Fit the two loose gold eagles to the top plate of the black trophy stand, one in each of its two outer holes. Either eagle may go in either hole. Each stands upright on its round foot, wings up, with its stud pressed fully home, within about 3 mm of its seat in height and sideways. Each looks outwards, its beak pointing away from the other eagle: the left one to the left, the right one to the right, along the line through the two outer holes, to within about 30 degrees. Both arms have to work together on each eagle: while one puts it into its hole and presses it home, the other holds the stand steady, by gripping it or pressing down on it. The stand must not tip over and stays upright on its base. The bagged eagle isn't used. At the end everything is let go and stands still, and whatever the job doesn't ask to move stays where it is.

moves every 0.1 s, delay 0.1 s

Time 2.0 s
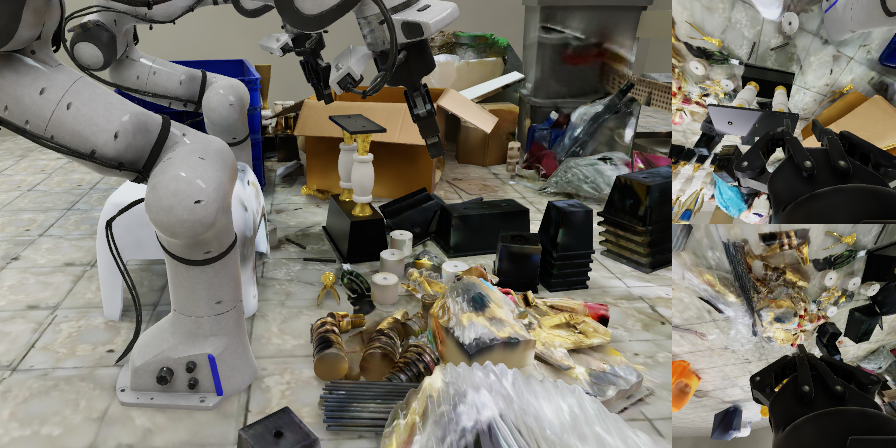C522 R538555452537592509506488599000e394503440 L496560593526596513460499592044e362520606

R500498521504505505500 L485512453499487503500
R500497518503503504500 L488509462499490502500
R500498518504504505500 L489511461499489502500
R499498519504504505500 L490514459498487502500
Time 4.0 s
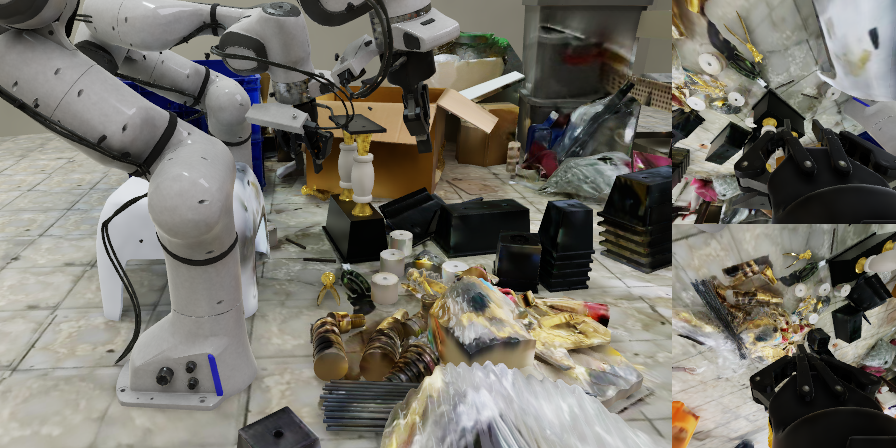C522 R537559471524595517524477594000e402496441 L487589547511595529415494552044e373518583

R498498522504505505500 L509529458500484498500
R498497518503504504500 L508523465500488499500
R498498519503504505500 L509524465500488498500
R498497520504504505500 L510526463499486498500
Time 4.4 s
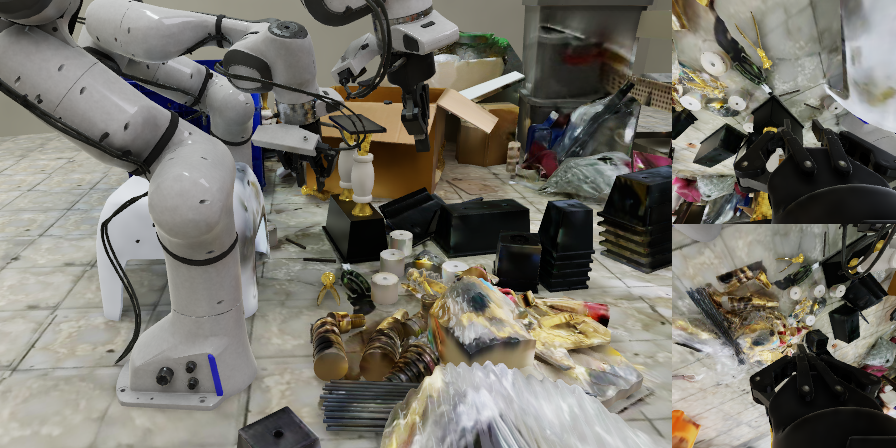C522 R536559475522596519528475593000e403495441 L488597539509594532409495541044e378519575

R498497522504504506500 L510531459500484498500
R498497518503503505500 L509525467500488498500
R498497518503504505500 L510526466500488498500
R498497519504504505500 L511528465500487498500
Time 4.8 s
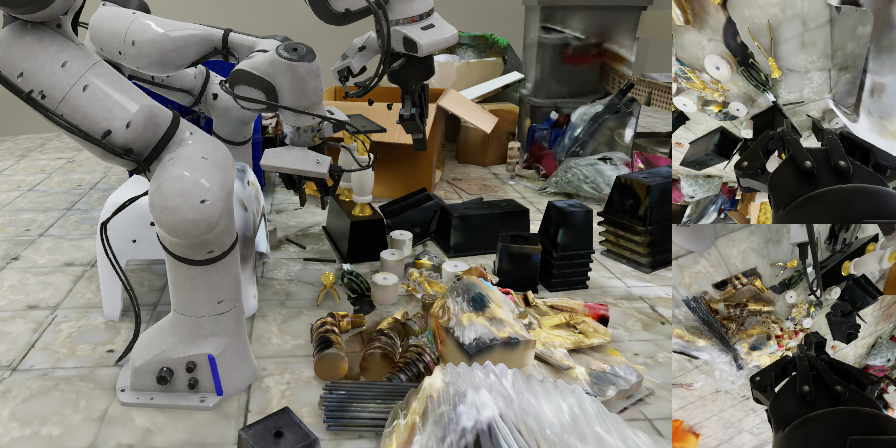C522 R536560478519596521531474591000e405494441 L490605532506594534405495529044e383521567

R497497521504505506500 L512532461500485498500
R498497518503504505500 L511526469500488498500
R498497519503504505500 L512527469501488497500
R498497520504504505500 L512530468502487497500
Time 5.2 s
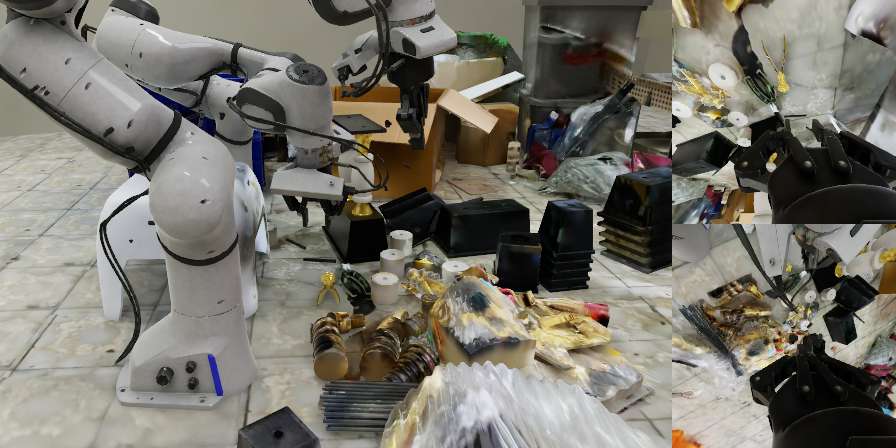C522 R535560482517596523536472589000e407493442 L492613524502594535402496518044e389524560

R497497521504504505500 L512533466502486497500
R497497518503503505500 L511529472502488497500
R498497516503503505500 L511527478503489498500
R498497515503503504500 L509524482502490498500
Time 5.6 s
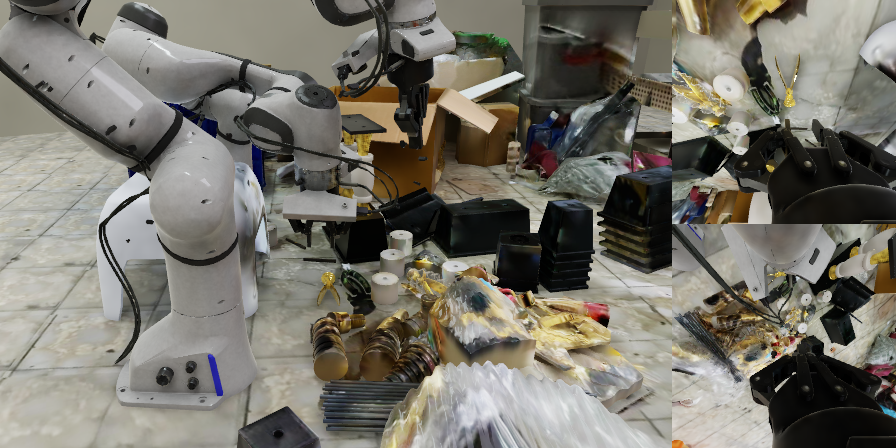C522 R535560485515596525539471588000e408492442 L494622516500594535400498507044e394528554

R498496515503503504500 L507522483502491498500
R498496514503503504500 L506520485502492499500
R498496513502502503500 L505518486502493499500
R498496512502502503500 L505516487501494499500
